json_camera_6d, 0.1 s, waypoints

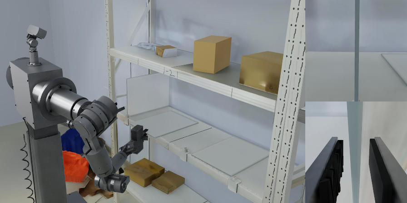R -43 203 2236, 44 -31 85, 0 94 34, 18. L -240 35 2403, 79 -37 49, 59 28 -76, 96. Base. Camera 961, 0 -94 -34
{"right": {"position": [-0.043, 0.203, 2.236], "rotation": [0.900, 0.151, -0.409, -0.001, 0.939, 0.343], "gripper": 0.018}, "left": {"position": [-0.240, 0.035, 2.403], "rotation": [-0.145, -0.886, -0.441, 0.594, 0.279, -0.755], "gripper": 0.096}, "base": [0.000, 0.000, 0.000]}

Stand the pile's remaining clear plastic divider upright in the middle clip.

{"right": {"position": [-0.040, 0.201, 2.232], "rotation": [0.899, 0.147, -0.413, 0.004, 0.939, 0.344], "gripper": 0.000}, "left": {"position": [-0.239, 0.035, 2.403], "rotation": [-0.139, -0.886, -0.443, 0.585, 0.287, -0.758], "gripper": 0.096}, "base": [0.000, 0.000, 0.000]}
